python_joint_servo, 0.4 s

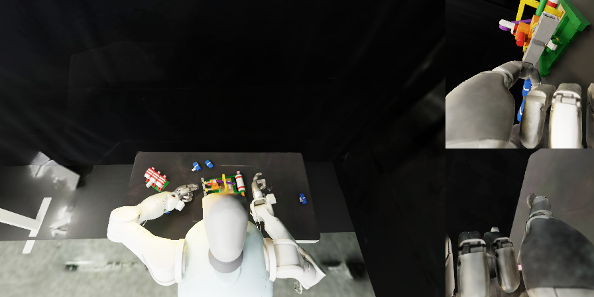R joints -2 -36 66 121 104 24 16, 446 -257 190, 73 -67 -14, -69 -69 -21, 71, tips -47 -54 206, -43 -136 205, -18 -76 102, 2 -77 94, 20 -85 82. L joints 73 -55 -27 83 4 7 10, 450 149 73, 15 -99 1, 45 6 -89, 0, tips -38 96 187, -39 101 188, -20 77 100, 0 79 94, 18 86 83. Camera -91 25 1366, 54 -2 -84, -2 -100 1
right.servo_j([-0.040, -0.622, 1.151, 2.112, 1.809, 0.425, 0.272])
right.gripper.move(0.071)
right.move_thumb(-0.047, -0.054, 0.206)
right.move_index(-0.043, -0.136, 0.205)
right.move_middle(-0.018, -0.076, 0.102)
right.move_ring(0.002, -0.077, 0.094)
right.move_little(0.020, -0.085, 0.082)
left.servo_j([1.273, -0.956, -0.467, 1.454, 0.071, 0.116, 0.174])
left.gripper.move(0.000)
left.move_thumb(-0.038, 0.096, 0.187)
left.move_index(-0.039, 0.101, 0.188)
left.move_middle(-0.020, 0.077, 0.100)
left.move_ring(0.000, 0.079, 0.094)
left.move_little(0.018, 0.086, 0.083)

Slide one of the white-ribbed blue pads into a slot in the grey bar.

right.servo_j([-0.129, -0.673, 1.406, 2.073, 2.074, 0.477, 0.350])
right.gripper.move(0.073)
right.move_thumb(-0.047, -0.055, 0.206)
right.move_index(-0.043, -0.135, 0.205)
right.move_ring(0.002, -0.078, 0.094)
left.move_middle(-0.021, 0.077, 0.100)
